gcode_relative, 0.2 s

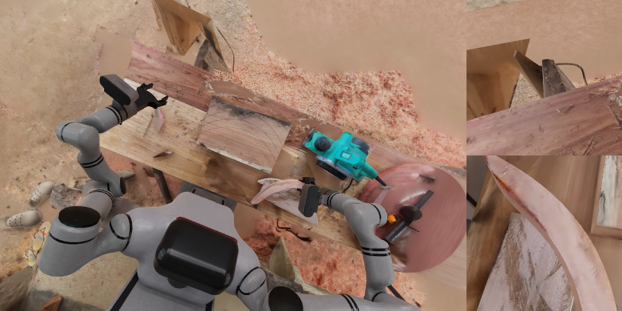R 230 -321 86, -9 18 -98, 97 24 -4, 32. L 341 328 126, 57 -15 -81, -29 -96 -3, 64. Camera 313 14 908, -9 -4 -99, 39 -92 0

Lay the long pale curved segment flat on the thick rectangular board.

T1 G91 G1 X10.6 Y27.2 Z5.9 A0.9 B4.0 C-2.6 S0.0
